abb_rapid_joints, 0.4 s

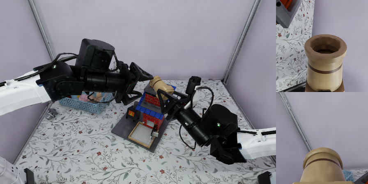R joints 68 78 37 54 34 17, 231 -66 328, 82 54 21, 57 -71 -41, 48. L joints -59 85 87 -28 4 -82, 224 6 364, 43 -80 -43, 7 -44 90, 74. Camera -184 17 678, 77 1 -64, 1 -100 -1
T_ROB_R: MoveAbsJ [67.7,78.2,37.3,54.3,33.6,17.4], vmax, fine, tool0;
T_ROB_R: g_MoveTo 47.9;
T_ROB_L: MoveAbsJ [-58.7,84.9,87.5,-28.4,3.6,-81.7], vmax, fine, tool0;
T_ROB_L: g_MoveTo 73.6;

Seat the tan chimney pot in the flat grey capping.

T_ROB_R: MoveAbsJ [67.8,78.3,37.4,53.9,33.7,17.0], vmax, fine, tool0;
T_ROB_R: g_MoveTo 34.6;
T_ROB_L: MoveAbsJ [-59.2,89.6,90.0,-25.4,3.0,-81.7], vmax, fine, tool0;
T_ROB_L: g_MoveTo 81.0;
